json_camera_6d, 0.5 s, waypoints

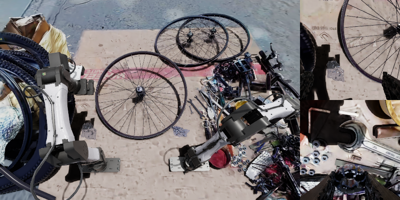R 549 150 848, 5 53 85, 79 -54 29, 38. L -311 -43 763, 2 12 99, 100 -6 -2, 94. Camera 919, -2 -54 -84
{"right": {"position": [0.549, 0.150, 0.848], "rotation": [-0.614, -0.653, 0.443, 0.788, -0.542, 0.293], "gripper": 0.038}, "left": {"position": [-0.311, -0.043, 0.763], "rotation": [-0.058, -0.991, 0.124, 0.998, -0.060, -0.017], "gripper": 0.094}}

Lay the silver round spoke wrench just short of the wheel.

{"right": {"position": [0.339, 0.123, 0.872], "rotation": [-0.713, -0.585, 0.387, 0.701, -0.596, 0.391], "gripper": 0.000}, "left": {"position": [-0.311, -0.043, 0.763], "rotation": [-0.058, -0.991, 0.124, 0.998, -0.060, -0.018], "gripper": 0.094}}
